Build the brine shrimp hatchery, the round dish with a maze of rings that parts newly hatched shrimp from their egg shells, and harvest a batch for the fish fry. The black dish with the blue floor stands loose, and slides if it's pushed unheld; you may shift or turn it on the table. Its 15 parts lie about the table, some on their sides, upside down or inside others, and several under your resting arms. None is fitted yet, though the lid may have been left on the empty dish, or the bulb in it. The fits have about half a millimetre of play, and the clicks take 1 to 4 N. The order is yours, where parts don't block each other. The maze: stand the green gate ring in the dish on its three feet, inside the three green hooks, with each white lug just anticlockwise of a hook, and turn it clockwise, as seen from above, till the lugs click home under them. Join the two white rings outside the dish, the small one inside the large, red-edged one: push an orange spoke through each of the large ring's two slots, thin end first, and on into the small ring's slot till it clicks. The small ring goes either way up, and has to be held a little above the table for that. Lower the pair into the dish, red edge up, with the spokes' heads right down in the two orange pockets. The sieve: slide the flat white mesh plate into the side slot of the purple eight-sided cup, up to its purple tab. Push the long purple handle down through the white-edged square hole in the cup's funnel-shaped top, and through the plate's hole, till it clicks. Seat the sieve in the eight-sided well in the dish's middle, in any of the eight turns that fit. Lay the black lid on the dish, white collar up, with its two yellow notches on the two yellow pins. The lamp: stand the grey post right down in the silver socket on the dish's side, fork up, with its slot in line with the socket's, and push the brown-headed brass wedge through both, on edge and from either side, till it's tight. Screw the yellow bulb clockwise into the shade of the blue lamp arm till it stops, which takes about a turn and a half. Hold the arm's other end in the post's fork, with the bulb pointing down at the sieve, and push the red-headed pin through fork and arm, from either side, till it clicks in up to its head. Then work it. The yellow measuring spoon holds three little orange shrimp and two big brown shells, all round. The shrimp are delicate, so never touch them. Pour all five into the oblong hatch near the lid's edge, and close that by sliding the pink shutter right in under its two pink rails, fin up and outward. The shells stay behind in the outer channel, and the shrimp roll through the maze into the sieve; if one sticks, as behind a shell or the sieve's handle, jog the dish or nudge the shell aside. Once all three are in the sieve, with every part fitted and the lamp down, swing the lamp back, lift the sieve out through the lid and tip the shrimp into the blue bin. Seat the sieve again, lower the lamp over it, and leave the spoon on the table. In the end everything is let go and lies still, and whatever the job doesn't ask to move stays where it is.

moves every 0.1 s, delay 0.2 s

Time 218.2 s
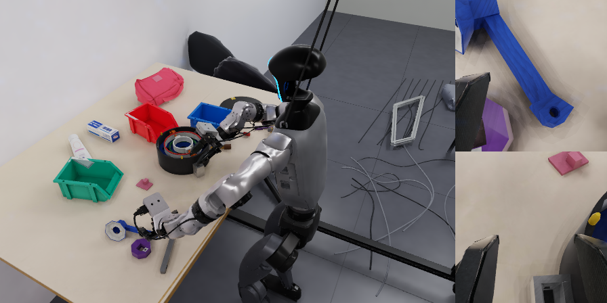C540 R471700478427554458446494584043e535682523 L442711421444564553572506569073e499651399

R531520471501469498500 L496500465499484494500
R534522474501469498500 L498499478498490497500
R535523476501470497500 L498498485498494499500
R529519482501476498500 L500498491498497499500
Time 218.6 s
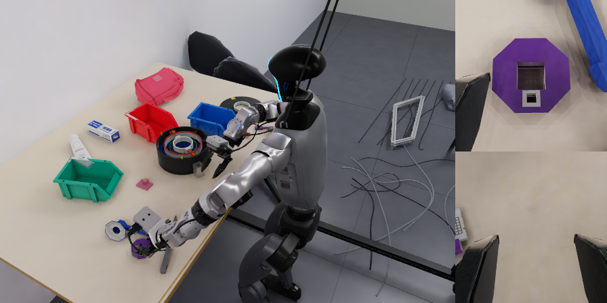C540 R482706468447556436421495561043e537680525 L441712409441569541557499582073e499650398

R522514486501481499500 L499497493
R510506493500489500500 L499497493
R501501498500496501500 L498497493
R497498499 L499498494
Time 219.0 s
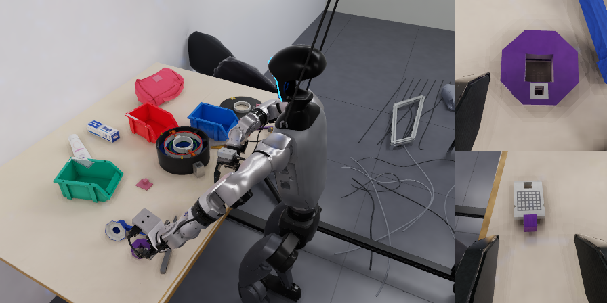C540 R494714460474559424405499531043e537680526 L441712407441571539554498584073e499650399

R496497500 L499499495
R496497500
R496496500
R496497500
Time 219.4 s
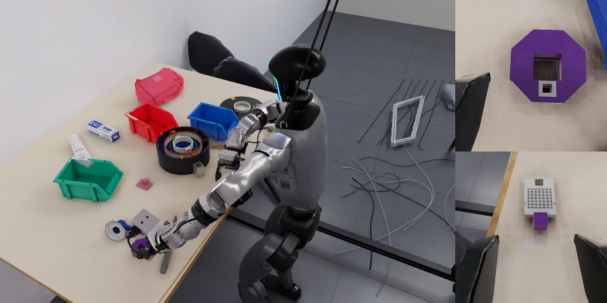C540 R495714460476559423404499529043e536680526 L440712406440571537553499585073e500650399

R497498500
R498499501
hold
hold
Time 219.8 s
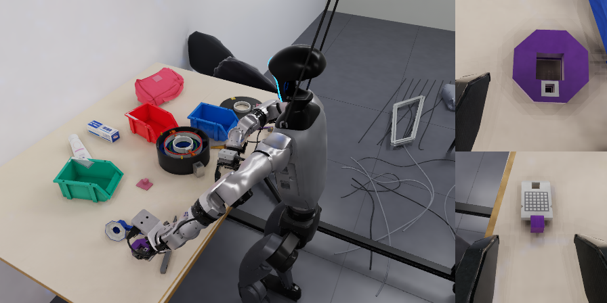C540 R494714460475559423404498529043e536680525 L440712406440571537552500585073e500650399

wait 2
R499505495499500499489 L497505502
R498510492498500499489 L494510503
R498512492498500498494 L493510504500501501500
R499512494 L495510503
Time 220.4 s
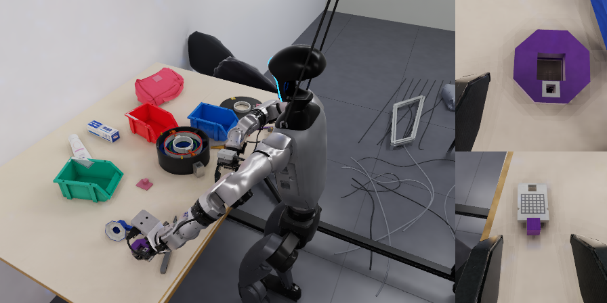C540 R494714459475558422404498529036e536680525 L440712406440571537552499586073e499651399

R500510495 L496508503
R501510495 L496507504
R501508497 L497504503
R501508497 L497505503
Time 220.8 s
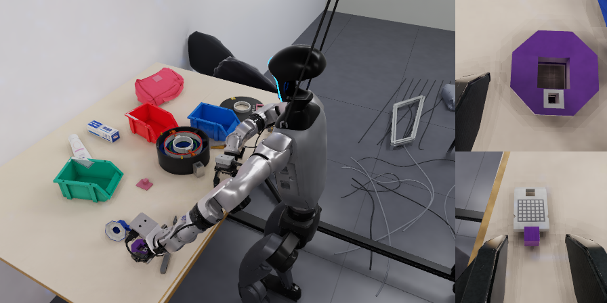C540 R492717457475557422405499530033e535682522 L438716407440570538552499585073e498655399

R502508496 L497506504
R501509495 L496508504
R502507497 L497505503
R502505499500500499468 L498502503500500501460
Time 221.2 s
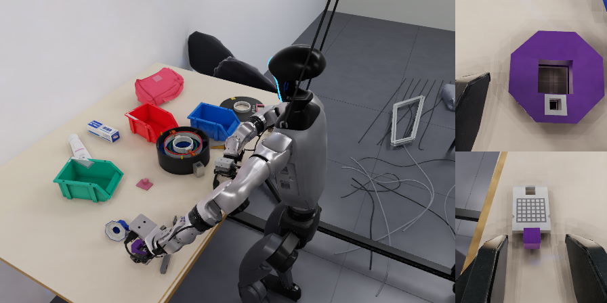C540 R492719456475557422405499530033e535683521 L437718407440570537552499585073e498657399

R503503499500500499468 L499500503500501500460
R503503499500500499482 L500500504500501500460
R503503500500500499491 L499500503500501500460
R503502500500500499492 L500500503500501500460
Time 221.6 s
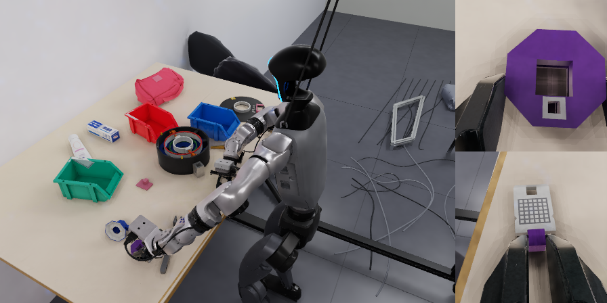C540 R492720455475557422405499530010e535684521 L437719407439570537552500586052e498658399

R503502500501500499492 L499500502500501501460
R503502500 L500500502
R502502500
R502502500
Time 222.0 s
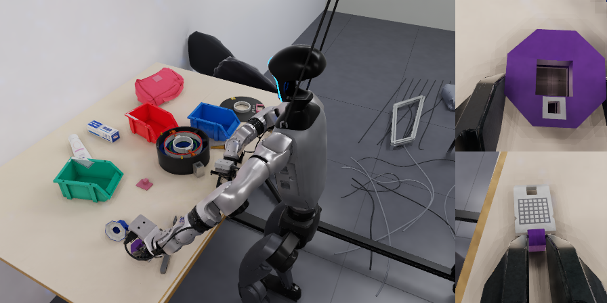C540 R492720455475557422405499530009e535684520 L437719408439570537552500585052e498658399

R501502500
R501502501
R501502501
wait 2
R500490501 L500490500
R500480502 L500479500
R501469512499502500492 L503476508501503498490
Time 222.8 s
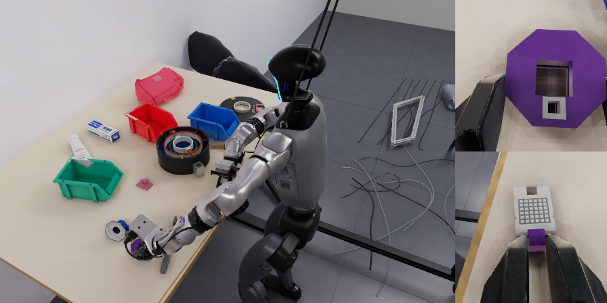C540 R492720455475557422405499530009e535684521 L437718408439570538553500585052e498657399

R499460520496504503492 L505477518503507498490
R503457532495507504492 L509483530504513497490
R506455539495507505492 L511485539504518497490
R509454543496508506492 L516488547503522497490
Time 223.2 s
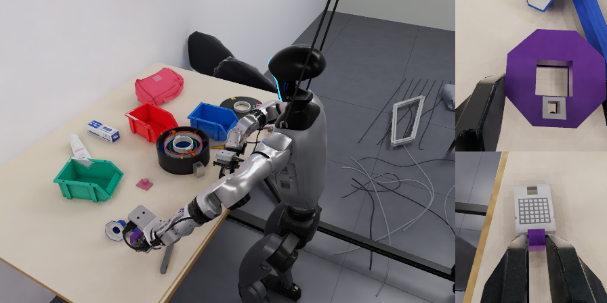C540 R494715460475560424405502533009e536681525 L437712409441571539556501583052e499652399

R511454542496508507492 L520488551502525497490
R513455542497508507492 L524489556502528497490
R513454543499508508492 L527488557502529498490
R513454543502508508492 L530488556502529499490
